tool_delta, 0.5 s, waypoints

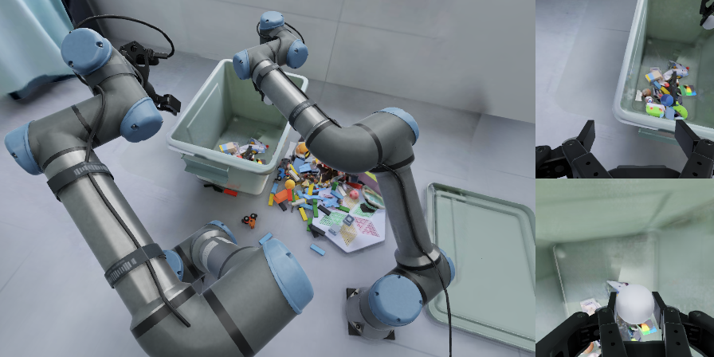R 26 757 891, 0 100 0, 91 0 -41, 41. L -281 547 589, 5 87 49, 99 1 -11, 88. Camera 980, 2 83 56, 100 -3 0

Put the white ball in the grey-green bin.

R497503495500500500515
